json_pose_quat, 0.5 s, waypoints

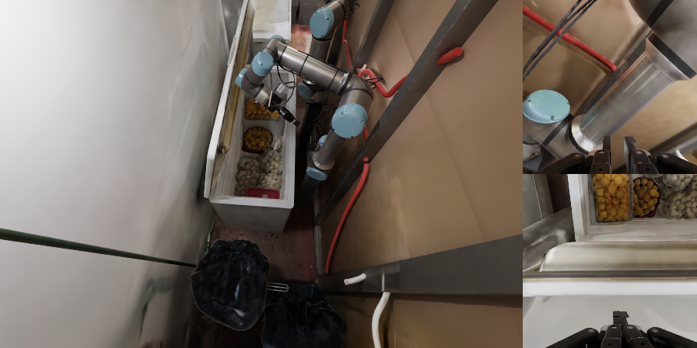R 522 -467 1222, 43 0 -90, 2 100 1, 1. L 215 358 1068, -81 34 -47, -1 80 60, 17. Camera 330 1027 1851, 3 -45 -89, -100 -7 0
{"right": {"position": [0.522, -0.467, 1.222], "rotation": [0.218, 0.010, 0.976, 0.001], "gripper": 0.001}, "left": {"position": [0.215, 0.358, 1.068], "rotation": [0.431, 0.149, -0.845, -0.278], "gripper": 0.017}}

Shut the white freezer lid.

{"right": {"position": [0.592, -0.420, 1.194], "rotation": [0.143, 0.013, 0.990, -0.003], "gripper": 0.000}, "left": {"position": [0.216, 0.358, 1.068], "rotation": [0.430, 0.149, -0.846, -0.277]}}
